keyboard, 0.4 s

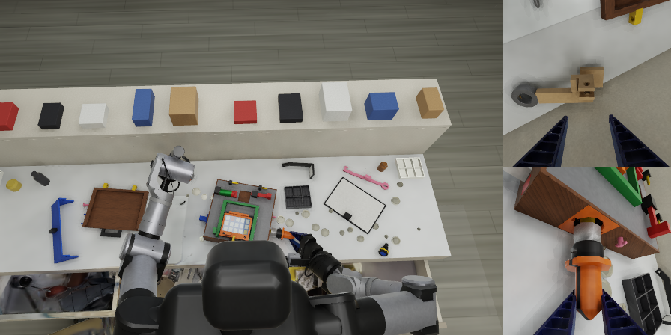R 158 1311 320, -58 51 63, 13 -71 69, 26. L -324 1214 552, -33 89 33, -90 -40 18, 46. Camera 1341, 1 91 42, 100 -1 0

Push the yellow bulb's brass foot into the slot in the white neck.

R> a5 w1 x26
